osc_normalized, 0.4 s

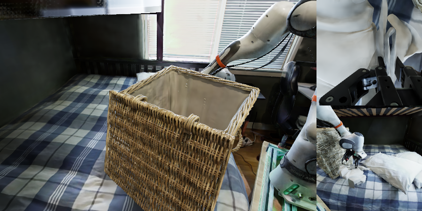R 458 -128 150, 6 28 -96, 72 65 23, 16. Camera 216 652 736, 50 -69 -53, -81 -59 1

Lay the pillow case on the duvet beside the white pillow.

[-0.004, -0.016, 0.054, -0.002, 0.002, -0.005, -0.21]
